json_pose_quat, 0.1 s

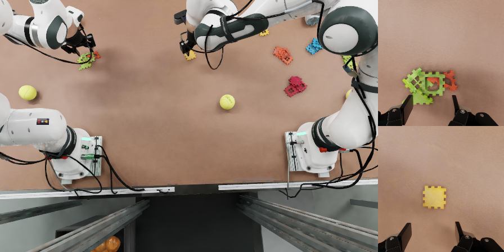R 407 -17 83, -2 3 -100, 46 -89 -4, 69. L 424 490 68, 2 2 -100, 29 -96 -1, 61. Camera -168 23 1052, 22 -1 -97, -3 -100 0
{"right": {"position": [0.407, -0.017, 0.083], "rotation": [0.019, -0.972, -0.235, 0.008], "gripper": 0.069}, "left": {"position": [0.424, 0.490, 0.068], "rotation": [0.007, -0.989, -0.145, -0.014], "gripper": 0.061}}

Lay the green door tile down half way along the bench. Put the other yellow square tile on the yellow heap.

{"right": {"position": [0.422, -0.003, 0.066], "rotation": [-0.001, -0.974, -0.226, 0.001]}, "left": {"position": [0.432, 0.499, 0.072], "rotation": [0.004, -0.989, -0.144, -0.031]}}
